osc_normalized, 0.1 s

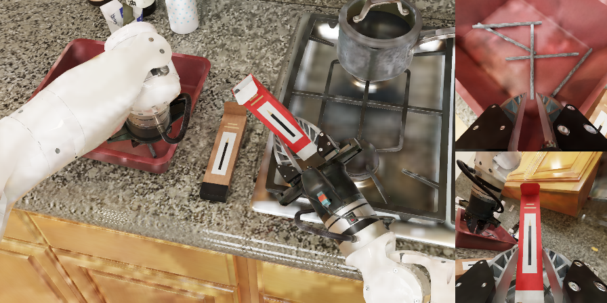R 556 -31 143, 82 53 20, 36 -76 53, 37. L 608 216 47, 32 18 -93, 48 -88 0, 17. Camera -13 -19 839, 60 9 -79, 6 -100 -7

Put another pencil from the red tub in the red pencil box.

[0.000, 0.000, 0.000, 0.000, 0.000, 0.000, 0.45, 0.016, 0.003, -0.014, 0.011, -0.026, 0.002, 0.60]
